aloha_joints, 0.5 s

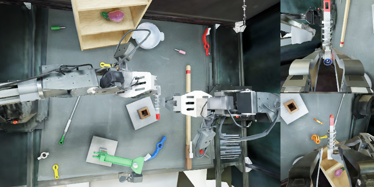R joints -1 -2 -14 0 76 -90, 8 -17 334, 1 48 -87, -1 87 48, 28. L joints 11 -15 21 -22 26 -68, 41 12 310, -1 -86 -50, -5 50 -86, 18. Camera -4 200 850, 6 -26 -96, -1 -97 26
[0.190, -0.260, 0.367, -0.376, 0.457, -1.192, 0.28, -0.023, -0.030, -0.251, 0.005, 1.322, -1.577, 0.44]

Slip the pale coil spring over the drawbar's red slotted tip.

[0.190, -0.259, 0.367, -0.375, 0.457, -1.194, 0.07, -0.025, -0.044, -0.273, 0.015, 1.344, -1.583, 0.45]
